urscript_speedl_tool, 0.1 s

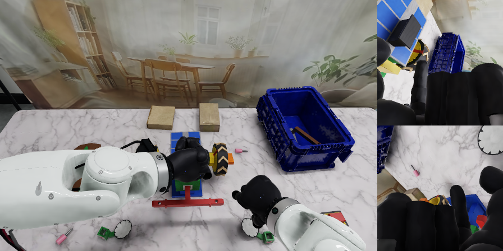R 166 593 256, -1 100 2, 24 2 -97, 30, tips -18 -137 198, -6 -170 192, -30 -137 94, -13 -136 82, 2 -128 80. L -6 478 342, -18 67 72, 96 -3 26, 44, tips -42 139 190, -30 185 186, -29 139 86, -18 136 76, 1 130 70. Camera 715, 0 73 68, 100 0 0

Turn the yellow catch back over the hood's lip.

speedl(in_tool([0.000, 0.000, 0.000, 0.00, 0.00, 0.00]), a=5) # right
rq_move(160) # right
set_thumb([0.000, 0.000, 0.000]) # right
set_index([0.000, 0.000, 0.000]) # right
set_middle([0.000, 0.000, 0.000]) # right
set_ring([0.000, 0.000, 0.000]) # right
set_little([0.000, 0.000, 0.000]) # right
speedl(in_tool([0.038, 0.003, -0.028, 0.28, -0.18, -0.53]), a=5) # left
rq_move(188) # left
set_thumb([0.026, 0.029, -0.013]) # left
set_index([0.021, -0.032, -0.015]) # left
set_middle([0.000, 0.000, 0.000]) # left
set_ring([0.000, 0.000, 0.000]) # left
set_little([0.000, 0.000, 0.000]) # left
